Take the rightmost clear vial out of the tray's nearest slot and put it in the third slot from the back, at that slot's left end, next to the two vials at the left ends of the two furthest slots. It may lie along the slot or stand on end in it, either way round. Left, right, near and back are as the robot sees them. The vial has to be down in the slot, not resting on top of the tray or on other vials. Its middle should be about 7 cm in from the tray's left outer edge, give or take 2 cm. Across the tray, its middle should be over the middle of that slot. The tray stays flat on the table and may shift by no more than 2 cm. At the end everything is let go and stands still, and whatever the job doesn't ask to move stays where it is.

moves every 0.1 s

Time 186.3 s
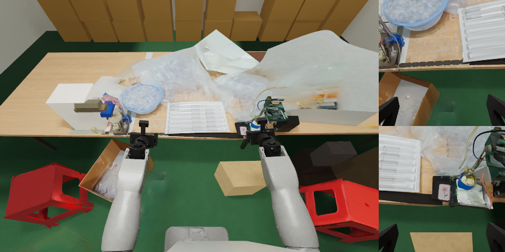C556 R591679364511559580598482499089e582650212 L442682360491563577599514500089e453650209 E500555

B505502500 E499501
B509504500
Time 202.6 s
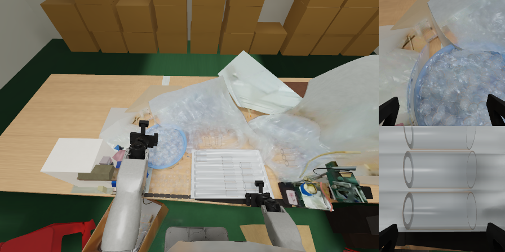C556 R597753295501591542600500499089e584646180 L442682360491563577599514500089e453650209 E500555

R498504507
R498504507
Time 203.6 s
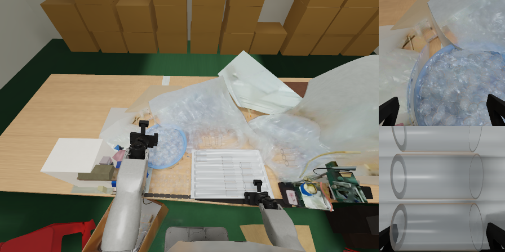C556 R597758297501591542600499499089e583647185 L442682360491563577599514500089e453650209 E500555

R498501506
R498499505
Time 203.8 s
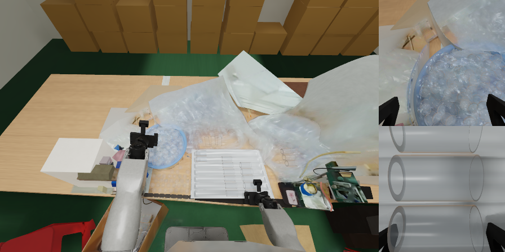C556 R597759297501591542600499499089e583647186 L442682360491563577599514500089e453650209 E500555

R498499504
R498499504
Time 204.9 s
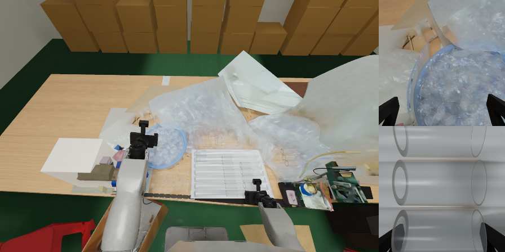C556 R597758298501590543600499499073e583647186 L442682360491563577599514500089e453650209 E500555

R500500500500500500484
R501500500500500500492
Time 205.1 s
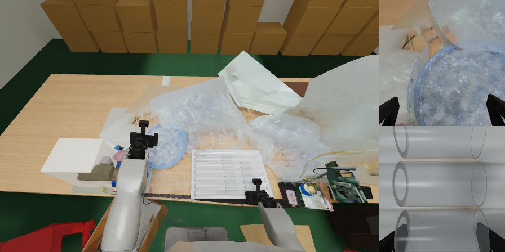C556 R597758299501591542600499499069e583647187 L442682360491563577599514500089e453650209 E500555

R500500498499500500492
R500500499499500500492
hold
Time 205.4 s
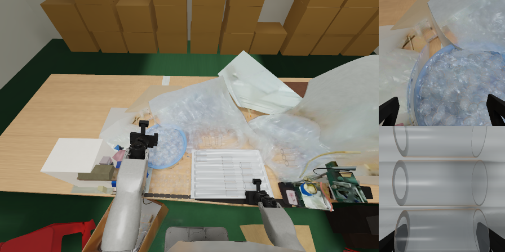C556 R597758298501591542600499499069e583647187 L442682360491563577599514500089e453650209 E500555

hold
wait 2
R500491498
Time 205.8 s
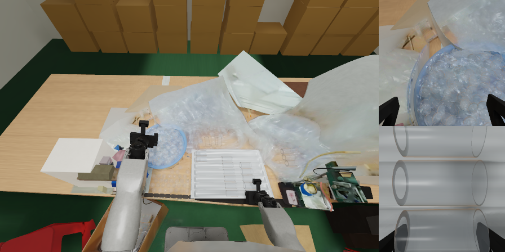C556 R597758298501591542600500499069e583647186 L442682360491563577599514500089e453650209 E500555

R500482496
R500469496
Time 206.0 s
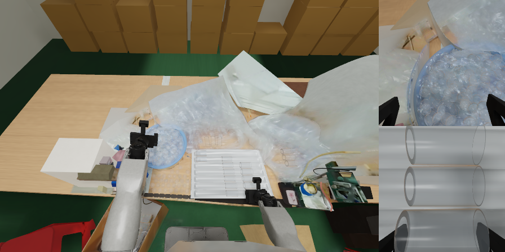C556 R595753299500591542600500500069e583647184 L442682360491563577599514500089e453650209 E500555

R499465489
R489462495
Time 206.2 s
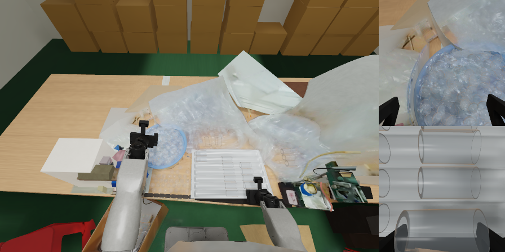C556 R594746298500591541600500500069e583646180 L442682360491563577599514500089e453650209 E500555

R478461503
R470475513
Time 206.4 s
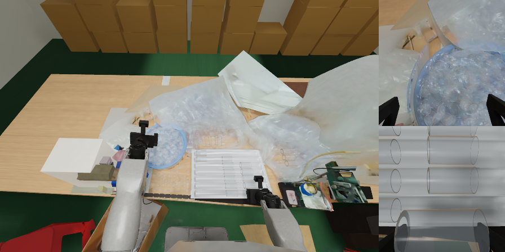C556 R591739298501591541600499500069e581645177 L442682360491563577599514500089e453650209 E500555

R464488520
R466497521
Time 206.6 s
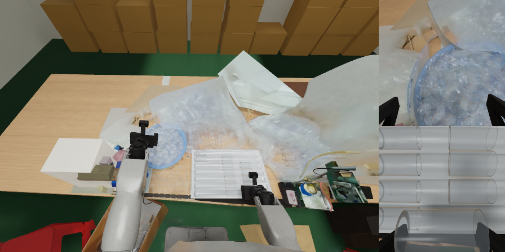C556 R583738302500591542600500500069e577646179 L442682360491563577599514500089e453650209 E500555

R469498522
R470498523
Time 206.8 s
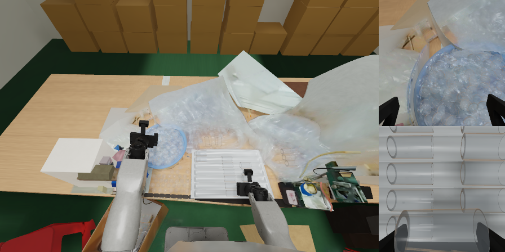C556 R578737306500591542600500500069e574647182 L442682360491563577599514500089e453650209 E500555

R469499522501501500490
R468499522
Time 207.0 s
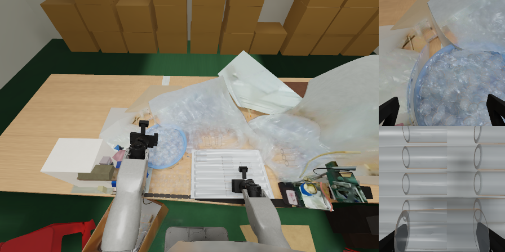C556 R571737310500591542600500500069e570648186 L442682360491563577599514500089e453650209 E500555

R467500522e488504519
R468499522e491503520
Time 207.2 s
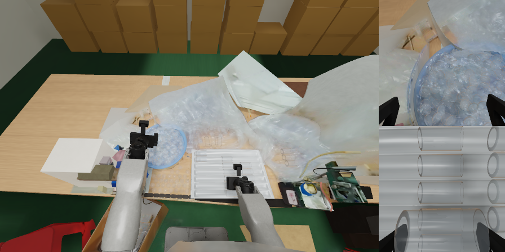C556 R564738313500591542600500500069e567649189 L442682360491563577599514500089e453650209 E500555

R469498523
R474499524
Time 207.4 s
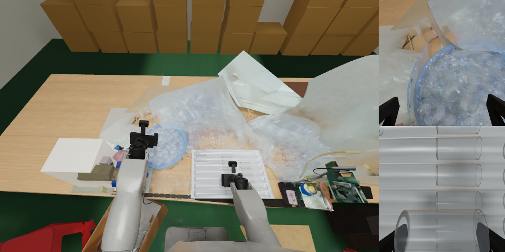C556 R559738317501591542600500500069e565649193 L442682360491563577599514500089e453650209 E500555

R469499523
R465498523e489502522
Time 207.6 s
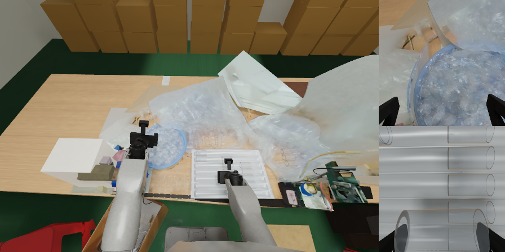C556 R553738321501591542600499499069e561650197 L442682360491563577599514500089e453650209 E500555

R466498523e492501522
R469499523
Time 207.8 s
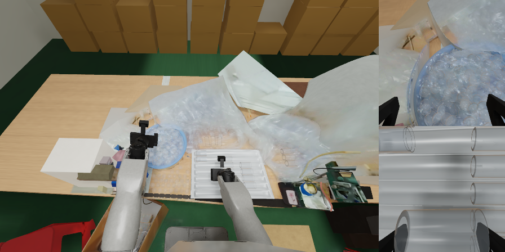C556 R544738325499591541600500500069e559650202 L442682360491563577599514500089e453650209 E500555

R476499524
R470499524502500500490
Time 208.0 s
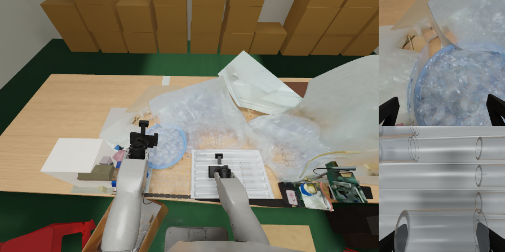C556 R541738329501591542600499500069e557650206 L442682360491563577599514500089e453650209 E500555

R467498523e492499525
R468503522e496499527
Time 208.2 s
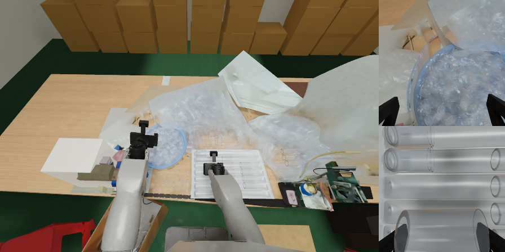C556 R532738333500590543600500500069e554649210 L442682360491563577599514500089e453650209 E500555

R476508521
R488509519
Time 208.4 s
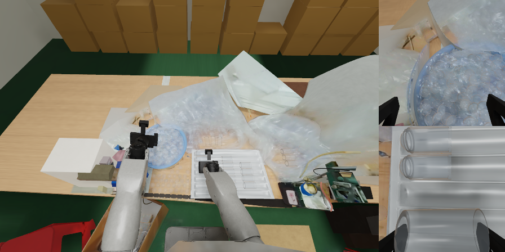C556 R528740336499590543600500501069e553649215 L442682360491563577599514500089e453650209 E500555

R490505513
R492507509e507500516
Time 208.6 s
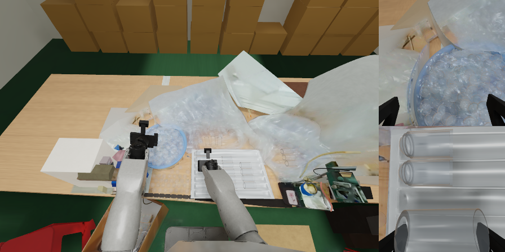C556 R526742339500590543600500500069e552649219 L442682360491563577599514500089e453650209 E500555

R494510507e512500516
R500511507
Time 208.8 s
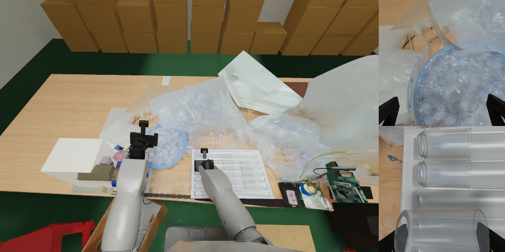C556 R522744339498590543600502501069e554649221 L442682360491563577599514500089e453650209 E500555

R509509508
R504507506
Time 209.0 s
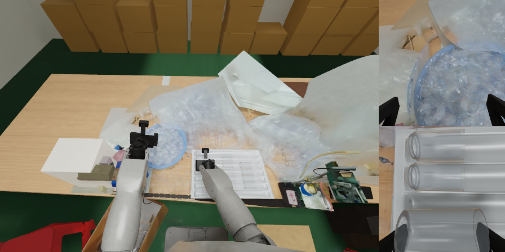C556 R524746340500590543600500500069e554649223 L442682360491563577599514500089e453650209 E500555

R500504504e509500509
R500504504e511500509
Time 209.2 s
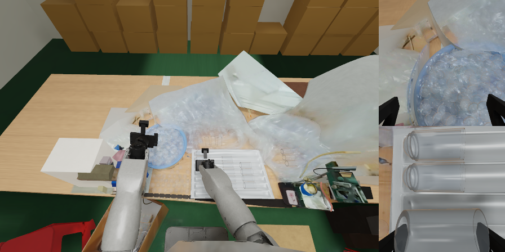C556 R523746340499590543600501500069e555649225 L442682360491563577599514500089e453650209 E500555

R503506505
R508507505
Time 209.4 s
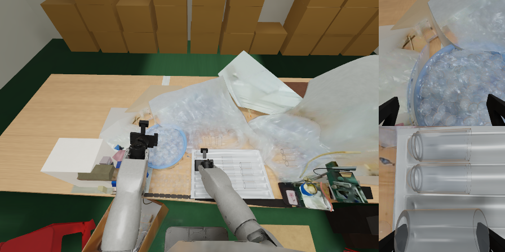C556 R523748341499590543600500500069e556649226 L442682360491563577599514500089e453650209 E500555

R505504503
R502501501
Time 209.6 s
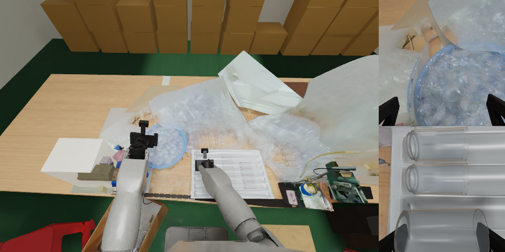C556 R523748341500590543600500500069e556648227 L442682360491563577599514500089e453650209 E500555

R502500501
R502500501e505500502
